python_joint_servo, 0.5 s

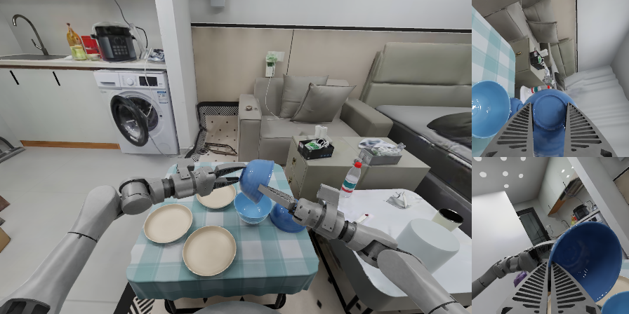R joints -61 -35 -3 -98 58 -12 54, 498 -75 298, 49 86 16, 80 -37 -48, 1. L joints 40 28 6 -95 -112 54 11, 587 0 290, 51 -84 -17, -12 -27 96, 63. Base. Camera 44 21 713, 84 -1 -55, 0 -100 2
right.servo_j([-1.064, -0.618, -0.055, -1.718, 1.017, -0.211, 0.942])
right.gripper.move(0.001)
left.servo_j([0.691, 0.492, 0.105, -1.654, -1.948, 0.947, 0.187])
left.gripper.move(0.063)
base.move(0.000, 0.000, 0.000)

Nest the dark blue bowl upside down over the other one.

right.gripper.move(0.032)
left.servo_j([0.691, 0.491, 0.105, -1.651, -1.941, 0.947, 0.180])
left.gripper.move(0.021)
